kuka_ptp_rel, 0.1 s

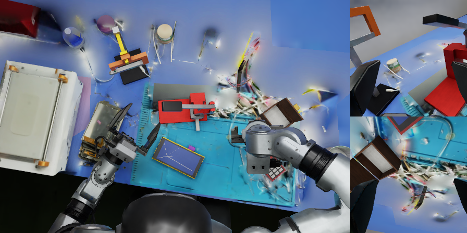R joints -92 -81 89 -26 -33 -31 66, 238 -192 117, 22 -19 -96, -1 98 -19, 81. L joints 4 40 -23 -10 -7 -30 0, 258 85 129, 83 -56 9, -51 -80 -32, 80. Camera 159 8 873, 14 0 -99, 4 -100 1

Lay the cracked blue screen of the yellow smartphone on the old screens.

R: PTP_REL {A1 0.32, A2 1.58, A3 -1.14, A4 0.96, A5 0.29, A6 -2.92, A7 0.49}
R: GRIP(81.6)
L: PTP_REL {A1 -0.38, A2 1.96, A3 -0.27, A4 -0.04, A5 -1.28, A6 0.12, A7 -2.42}
L: GRIP(80.2)
